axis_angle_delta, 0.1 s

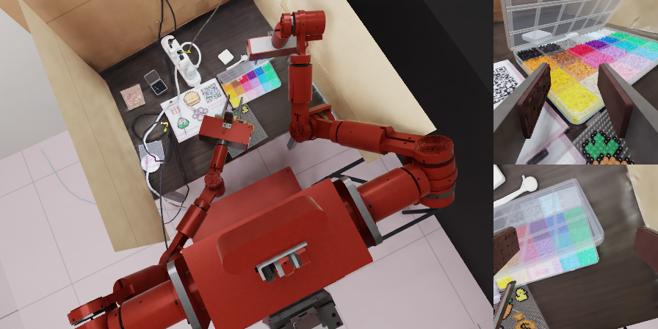R 511 -272 120, 22 -5 -97, -28 -96 -1, 94. L 468 -120 26, 76 -60 -25, -62 -78 0, 38. Camera 72 25 1142, 16 -7 -99, -43 -90 0

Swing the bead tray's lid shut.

right position: 0.0 0.0 0.0
left position: 0.0 0.2 1.6; rotation: 0.19 0.88 0.43 1.1; gripper: 3.8
